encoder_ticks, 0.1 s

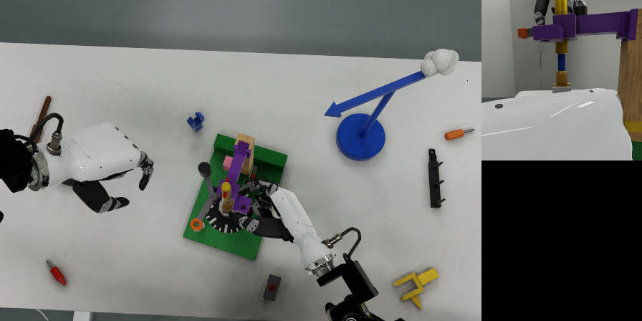R joints 21 -13 33 101 -82 -23 -11, 367 33 139, 8 99 12, 100 -8 1, 22, tips -42 131 183, -42 174 195, -48 131 147, -67 136 137, -87 143 129. L joints -95 65 0 -99 74 -32 -13, 353 173 247, -34 -34 -88, 77 -64 -6, 23, tips 18 112 196, 17 171 199, 28 130 154, 49 134 148, 71 139 144. Camera 195 9 956, 30 2 -96, 6 -100 0
2289,1896,2421,3198,1117,1781,1917,22,-42,131,183,-42,174,195,-48,131,147,-67,136,137,-87,143,129,964,2792,2051,923,2887,1687,1904,23,18,112,196,17,171,199,28,130,154,49,134,148,71,139,144

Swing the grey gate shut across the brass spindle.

2289,1896,2421,3198,1117,1781,1917,0,-42,131,183,-42,174,195,-48,131,147,-67,136,137,-87,143,129,954,2746,2040,971,2735,1643,2006,20,18,113,196,17,171,199,28,130,154,49,134,148,71,139,144
